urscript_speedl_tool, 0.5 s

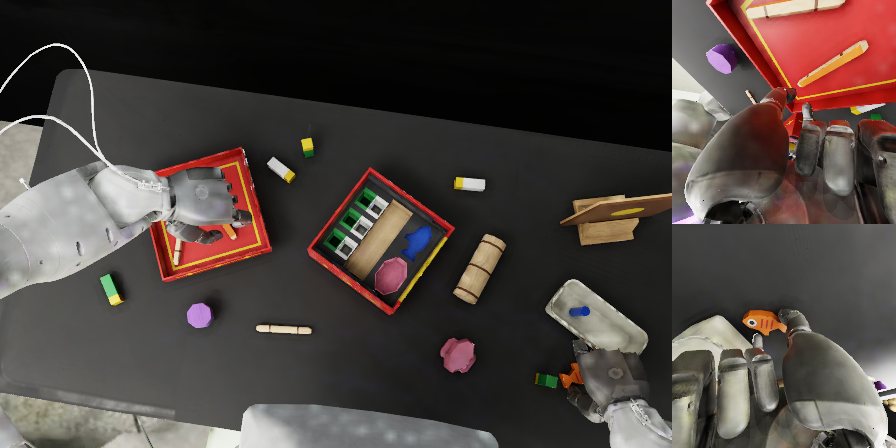R 408 1014 -59, 12 99 -3, -27 0 -96, 46, tips -53 -67 198, -50 -122 198, -26 -77 96, -8 -80 90, 10 -87 79. L -179 955 176, 8 99 -11, 83 0 56, 20, tips -45 81 192, -44 109 192, -25 79 99, -6 81 93, 14 87 84. Camera 1030, 0 98 19, 100 0 0

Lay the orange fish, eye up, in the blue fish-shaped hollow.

speedl(in_tool([0.000, 0.001, 0.003, 0.01, 0.00, 0.00]), a=5) # right
rq_move(181) # right
set_thumb([0.008, -0.017, -0.004]) # right
set_index([0.007, 0.016, -0.003]) # right
set_middle([0.000, 0.000, 0.000]) # right
set_ring([0.000, 0.000, 0.000]) # right
set_little([0.000, 0.000, 0.000]) # right
speedl(in_tool([0.000, 0.000, 0.000, 0.00, 0.00, 0.00]), a=5) # left
rq_move(197) # left
set_thumb([0.000, 0.000, 0.000]) # left
set_index([0.000, 0.000, 0.000]) # left
set_middle([0.000, 0.000, 0.000]) # left
set_ring([0.000, 0.000, 0.000]) # left
set_little([0.000, 0.000, 0.000]) # left
